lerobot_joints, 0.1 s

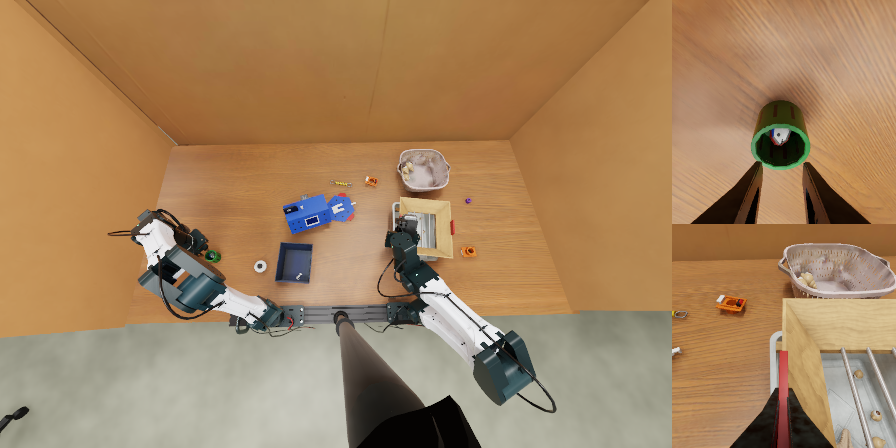R joints 28 55 19 4 33 16, 295 -199 139, 88 -16 -44, -16 -99 5, 5. L joints 49 109 83 -65 1 2, 226 508 78, -2 -4 -100, 73 -68 2, 25. Camera 19 35 896, 35 -1 -94, -2 -100 0
{"right_j1.pos": 28.1, "right_j2.pos": 55.4, "right_j3.pos": 19.3, "right_j4.pos": 3.6, "right_j5.pos": 33.1, "right_j6.pos": 16.1, "right_grip.pos": 5, "left_j1.pos": 48.9, "left_j2.pos": 109.2, "left_j3.pos": 82.7, "left_j4.pos": -65.3, "left_j5.pos": 0.7, "left_j6.pos": 2.3, "left_grip.pos": 27}

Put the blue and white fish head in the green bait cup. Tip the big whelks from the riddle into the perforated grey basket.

{"right_j1.pos": 28.4, "right_j2.pos": 55.4, "right_j3.pos": 17.5, "right_j4.pos": 7.0, "right_j5.pos": 31.1, "right_j6.pos": 16.1, "right_grip.pos": 0, "left_j1.pos": 48.9, "left_j2.pos": 109.2, "left_j3.pos": 82.7, "left_j4.pos": -65.3, "left_j5.pos": 0.7, "left_j6.pos": 2.3, "left_grip.pos": 26}
